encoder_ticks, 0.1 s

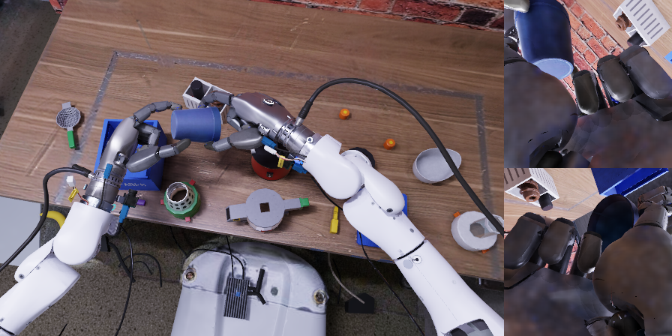R joints -33 -34 -46 -100 -12 8 14, 493 137 192, -19 76 -62, -94 -31 -10, 68, tips -58 -126 233, -61 -208 234, -20 -138 138, 3 -141 131, 16 -149 122. L joints 86 44 6 -116 -13 -11 21, 473 187 210, 39 -90 -20, 88 43 -21, 76, tips -79 129 214, -81 217 214, -36 150 119, -14 155 117, 2 161 108. Camera 187 0 810, 36 6 -93, 17 -99 0
1670,1663,1521,906,1912,2144,2212,68,-58,-126,233,-61,-208,234,-20,-138,138,3,-141,131,16,-149,122,3028,2544,2115,726,1895,1918,2291,76,-79,129,214,-81,217,214,-36,150,119,-14,155,117,2,161,108

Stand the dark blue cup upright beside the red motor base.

1670,1663,1521,906,1912,2144,2212,25,-58,-126,233,-61,-208,234,-20,-138,138,3,-141,131,16,-149,122,3028,2544,2115,726,1895,1918,2291,81,-80,128,214,-82,218,214,-36,150,119,-14,155,117,2,161,108
